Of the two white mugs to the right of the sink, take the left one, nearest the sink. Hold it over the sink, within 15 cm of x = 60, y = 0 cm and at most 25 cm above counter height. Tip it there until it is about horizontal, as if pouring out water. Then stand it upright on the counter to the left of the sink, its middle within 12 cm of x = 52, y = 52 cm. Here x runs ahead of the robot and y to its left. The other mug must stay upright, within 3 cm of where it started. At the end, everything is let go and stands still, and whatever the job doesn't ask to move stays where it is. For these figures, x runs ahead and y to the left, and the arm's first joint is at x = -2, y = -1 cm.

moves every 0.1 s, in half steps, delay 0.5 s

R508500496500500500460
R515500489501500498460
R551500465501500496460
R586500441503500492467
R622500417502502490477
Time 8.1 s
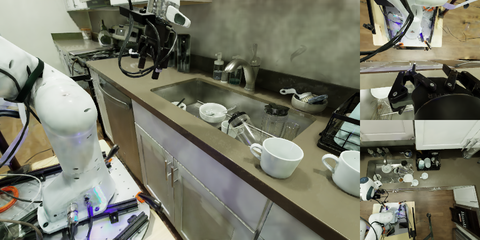C531 R472545396469595497438482577088e401473322

R642498407504502488486
R651498401504500488500
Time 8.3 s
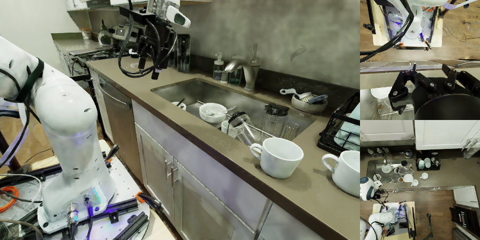C531 R472546396469595497439482577080e401473322

R654498400502500490500
R654498400501500488500
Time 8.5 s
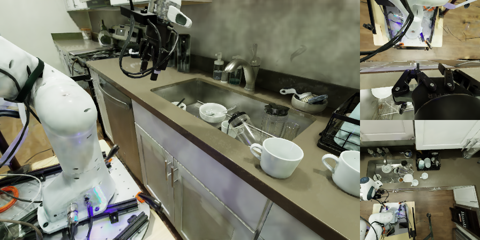C531 R476546392470595498439483577056e401473322

R656498400501498488500
R656502400499498487500
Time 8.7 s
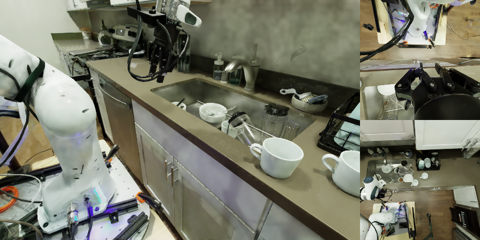C531 R485546386473596500439483578042e403472323

R657504398499498487500
R657514398498500489500
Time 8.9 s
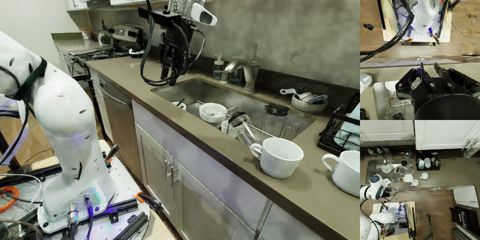C531 R493546380475597501439483578042e405471324

R659522396498500489500
R658534394498498489500
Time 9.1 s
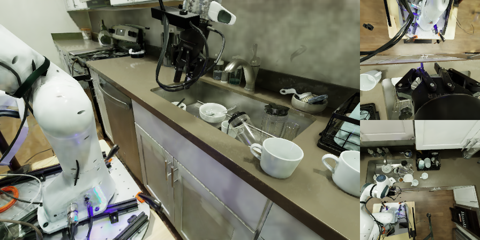C531 R504546373478597503440484578042e408470326

R659542392498498489500
R660552395500498490500
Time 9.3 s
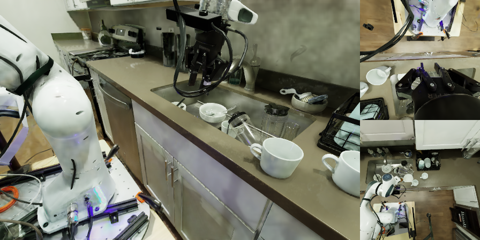C531 R514546366481598504439485578042e413468328

R659558399501500491500
R656566404501500491500
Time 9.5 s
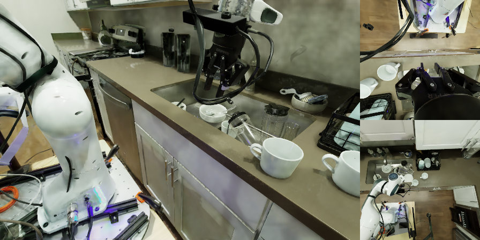C531 R525547359484599506440486578042e419467331

R653570407500500493500
R629568425
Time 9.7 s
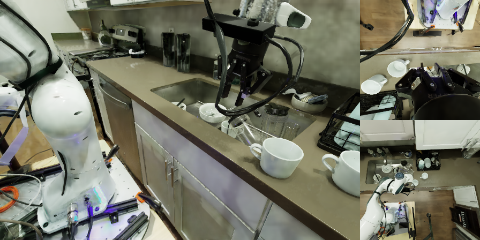C531 R536550351487599506439488578042e427466334

R606564440
R573546463
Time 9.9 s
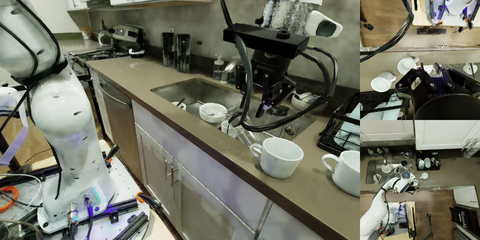C531 R549555341491599507439489579042e437466339

R547528479
R529508491
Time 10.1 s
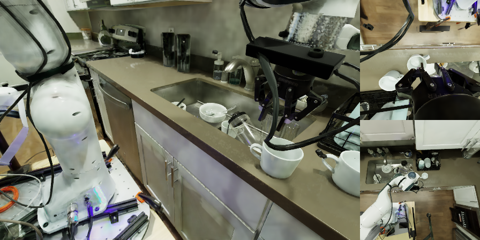C531 R557559336493599508439489579042e445467342

R519496494502498494500
R515490496502498494500
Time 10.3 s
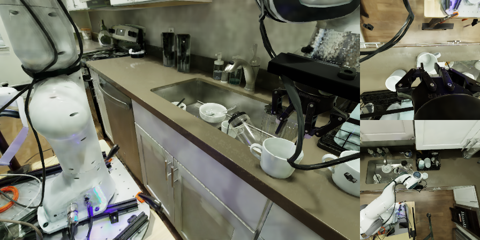C531 R565564330493599508440490579042e454469347

R512490496503498495500
R510492497503498495500
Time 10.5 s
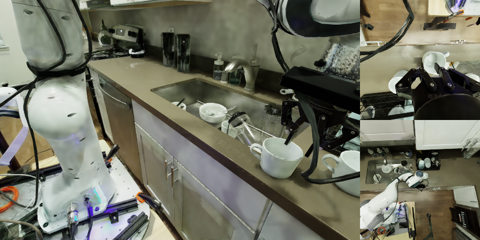C531 R569569328492600506440490579042e461471349

R510492497503500495500
R507494497
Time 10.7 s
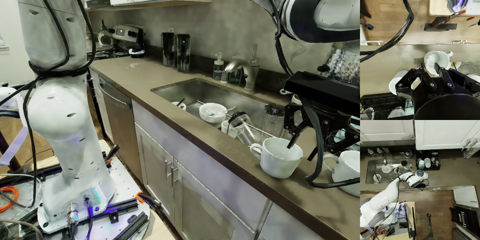C531 R571570327492600505439491579042e463472350

R504496498
hold
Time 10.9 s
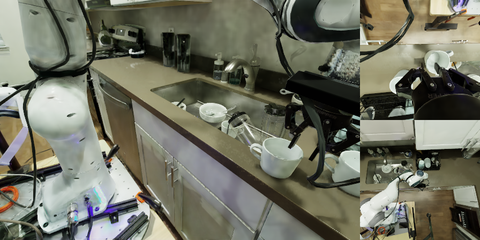C531 R571570327492600505439491579042e463472350

hold
hold
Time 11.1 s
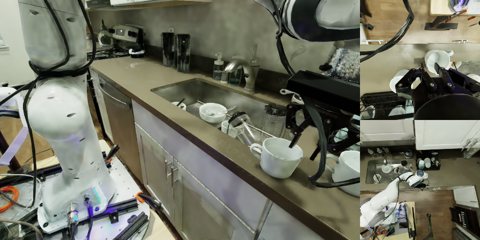C531 R572570327493600506439491579042e463472350

hold
R497504500
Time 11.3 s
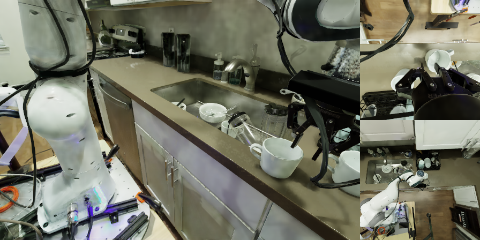C531 R572569327494600506439491579042e463472350

R496510499
R493522500
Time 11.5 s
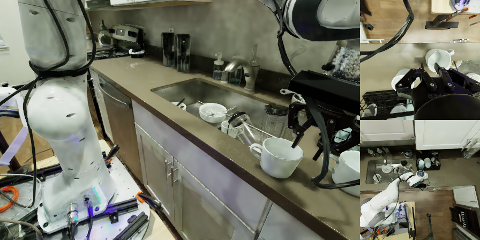C531 R572569326494600507439491579042e463472350

R490536498
R488544499
R490548500
R492538501
R494530501
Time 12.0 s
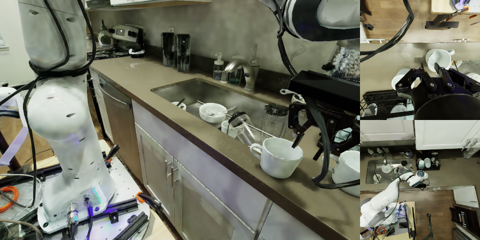C531 R573569326495600507439492579042e463472350

R496520502
R498514503
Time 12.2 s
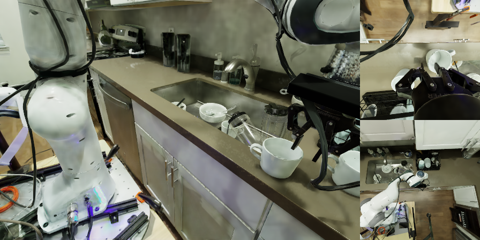C531 R572571326495600507439492579042e463472350

R498512503
R498512503
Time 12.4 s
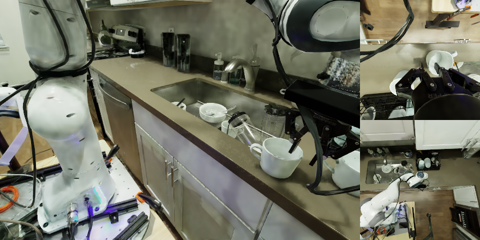C531 R572574326495600507439492579042e463473350

R498510503
R498508503
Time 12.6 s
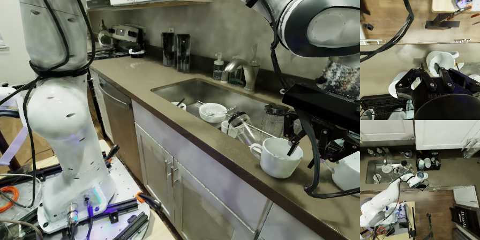C531 R571575326495600507439492579042e464473350

R499504502
hold
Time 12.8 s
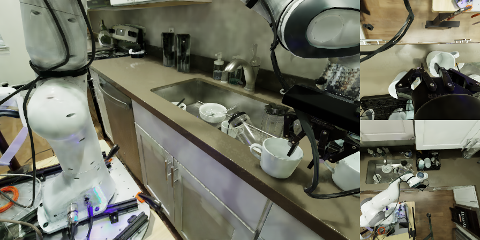C531 R571575326495600507439492579042e464473350

hold
hold
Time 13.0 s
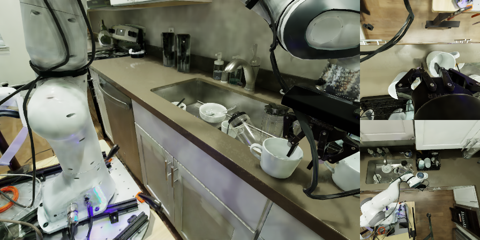C531 R571576326495600507439491579042e464473350

R500506500
R500514500
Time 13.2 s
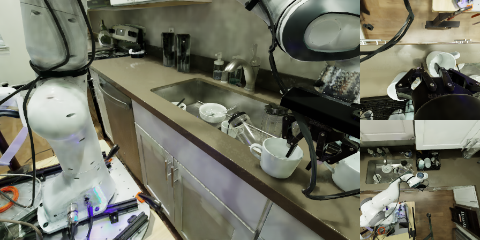C531 R571577326495600507439491579042e464473351

R499518502500500500460
R497522500500498500460
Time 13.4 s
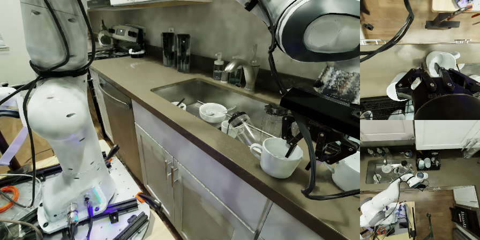C531 R571577326495600507439491579042e464473351

R499516502500498500461
R500510500500500500471
R500504500500500500480
R500500500500500500490
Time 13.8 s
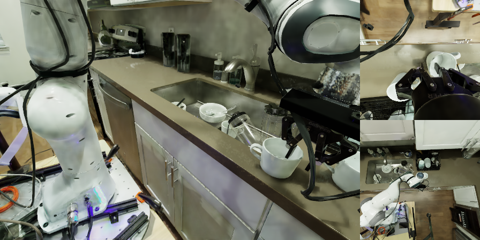C531 R571578326495600507439491579040e464473351

R498494499500500500493
R498486499500500500493
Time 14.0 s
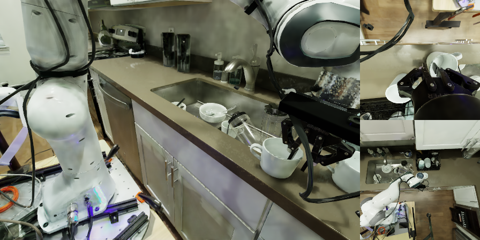C531 R571579326495600507439492579024e465473351

R499456502500500500493
R499424502
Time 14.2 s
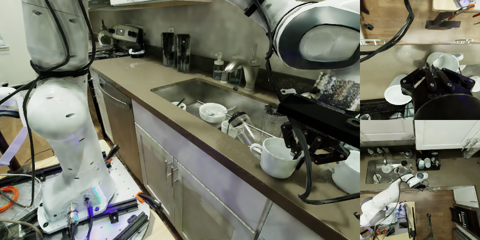C531 R571580327495600507439491579008e465473351

R493390517
R484362533
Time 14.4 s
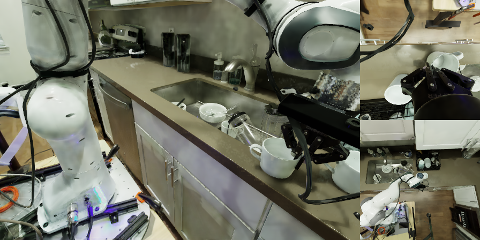C531 R571580327495600507439491579007e465473351

R467360567
R455370598
R441398632
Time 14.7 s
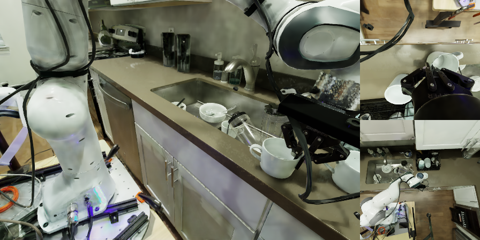C531 R571579327495600507439492579007e465473351

R432424652
R422452663497502505493
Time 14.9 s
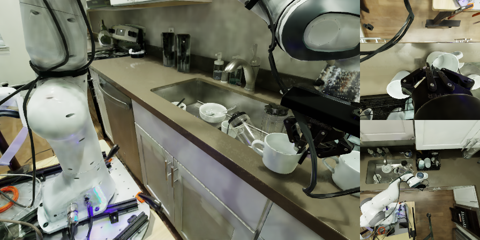C531 R572574328496600508438491578007e463472350

R416472664495502504493
R416480661495504504493
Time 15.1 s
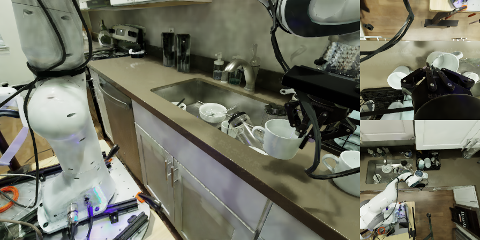C531 R571563335496600508438491578007e458470349

R418482658496504502493
R422482656496504499493
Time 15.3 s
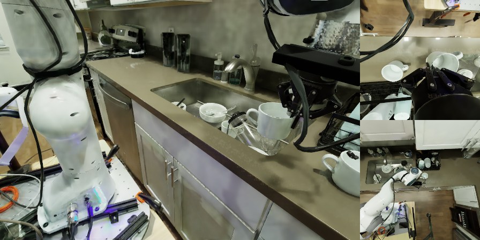C531 R569559344496600509438491578007e454469348

R428482655495504497493
R432482655495504497493
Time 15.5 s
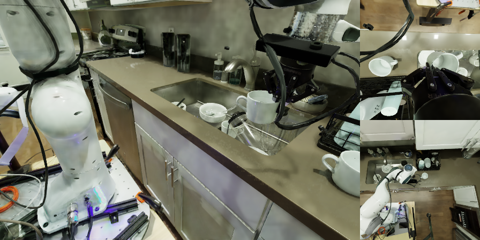C531 R565556358496600509437490577007e450467348

R435482655495504497493
R438482654495506497493
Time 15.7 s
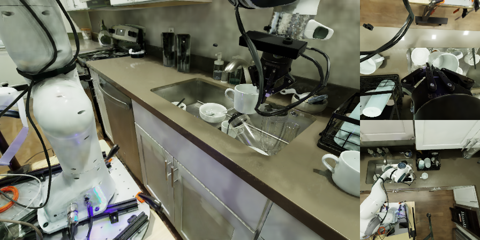C531 R558556375493599509437489577007e446467349

R442484655495506497493
R452484637497506498493
